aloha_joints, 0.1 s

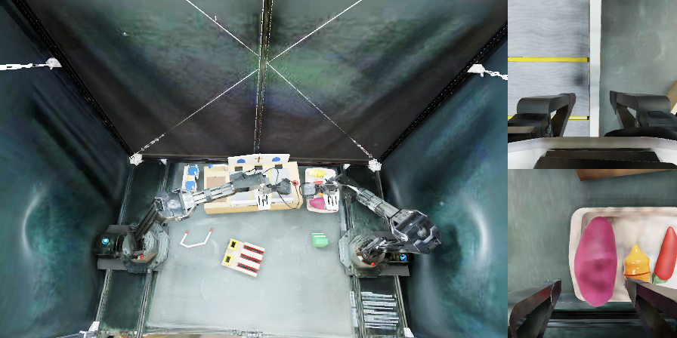R joints -54 -10 40 1 59 -53, 210 -315 82, 0 -1 -100, 100 -2 0, 65. L joints 22 33 -31 -2 79 15, 192 -30 128, 1 -14 -99, -100 -10 0, 42. Camera -198 29 1249, 43 -2 -90, 2 -100 3
[0.379, 0.582, -0.535, -0.035, 1.381, 0.267, 0.64, -0.950, -0.167, 0.698, 0.022, 1.036, -0.926, 0.99]

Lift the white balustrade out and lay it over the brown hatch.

[0.378, 0.587, -0.500, -0.033, 1.357, 0.266, 0.62, -0.950, -0.167, 0.698, 0.022, 1.036, -0.926, 1.00]
